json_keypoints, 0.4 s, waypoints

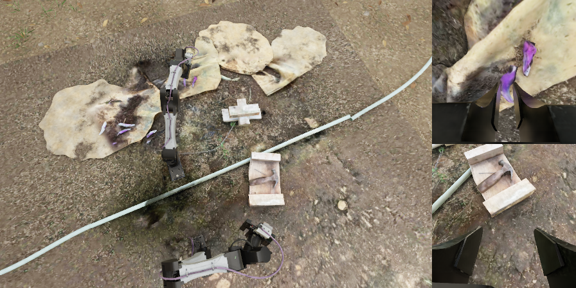R 310 -212 376, 69 58 -43, 64 -77 -1, 86. L 245 795 224, 29 41 -87, 79 -61 -3, 21. Camera 121 -145 1512, 11 31 -94, 94 -34 0
{"right": {"points": [226.5, -281.3, 426.8, 275.8, -170.5, 376.4, 343.6, -252.5, 374.8]}, "left": {"points": [210.4, 745.9, 327.9, 261.0, 782.4, 223.4, 229.0, 807.2, 224.4]}}

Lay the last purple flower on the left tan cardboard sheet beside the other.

{"right": {"points": [226.6, -281.2, 426.7, 275.8, -170.3, 376.3, 343.9, -252.8, 374.7]}, "left": {"points": [224.4, 755.3, 270.9, 261.6, 805.2, 167.9, 244.4, 815.3, 168.5]}}
